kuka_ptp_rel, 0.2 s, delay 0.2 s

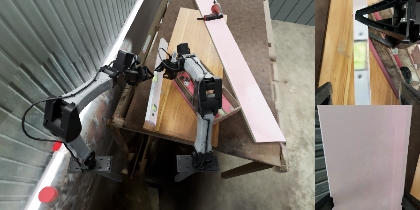R joints 9 123 101 -41 -43 33, 482 -82 176, 23 73 -65, -12 -64 -76, 57. L joints -29 99 81 -27 20 -40, 390 -10 246, 42 -62 -66, -11 -76 64, 67. Camera -145 -45 922, 48 -2 -87, -1 -100 2

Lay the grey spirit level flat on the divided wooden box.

R: PTP_REL {A1 -1.05, A2 -2.45, A3 -0.18, A4 -2.12, A5 6.43, A6 -0.44}
R: GRIP(15.9)
L: PTP_REL {A1 -0.14, A2 0.06, A3 0.10, A4 0.09, A5 -0.31, A6 -0.64}
L: GRIP(67.7)
